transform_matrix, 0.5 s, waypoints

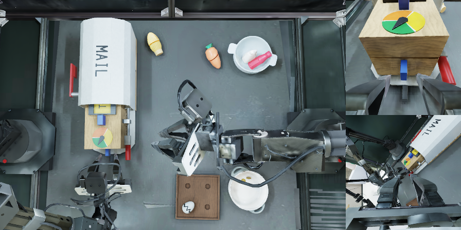R 0 26 279, 8 84 -53, 67 -44 -60, 26. L -51 192 61, 85 4 -52, 4 -100 0, 37. Camera -8 0 851, 11 -1 -99, 0 -100 1
right matrix: 0.737 0.671 0.079 0.000 0.308 -0.438 0.844 0.026 0.601 -0.598 -0.530 0.279; gripper: 0.026
left matrix: 0.517 0.040 0.855 -0.051 0.019 -0.999 0.035 0.192 0.856 -0.002 -0.518 0.061; gripper: 0.037

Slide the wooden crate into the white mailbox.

right matrix: 0.737 0.671 0.079 0.000 0.309 -0.439 0.843 0.026 0.601 -0.597 -0.531 0.279
left matrix: 0.509 0.045 0.860 -0.049 0.020 -0.999 0.040 0.193 0.861 -0.003 -0.509 0.063; gripper: 0.038
